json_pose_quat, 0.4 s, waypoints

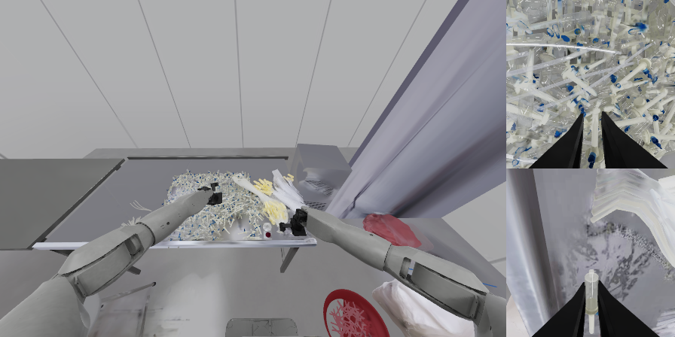R 525 -193 15, 0 1 -100, 100 2 0, 12. L 712 283 79, 41 -16 -90, 2 -98 18, 19. Base. Camera 156 61 877, 74 0 -67, 0 -100 0
{"right": {"position": [0.525, -0.193, 0.015], "rotation": [0.003, -0.701, -0.713, -0.004], "gripper": 0.012}, "left": {"position": [0.712, 0.283, 0.079], "rotation": [0.087, 0.974, 0.029, 0.209], "gripper": 0.019}, "base": [0.000, 0.000, 0.000]}

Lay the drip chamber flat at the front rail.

{"right": {"position": [0.523, -0.192, 0.013], "rotation": [0.004, -0.701, -0.713, -0.003], "gripper": 0.000}, "left": {"position": [0.712, 0.284, 0.078], "rotation": [0.085, 0.974, 0.029, 0.209], "gripper": 0.020}}
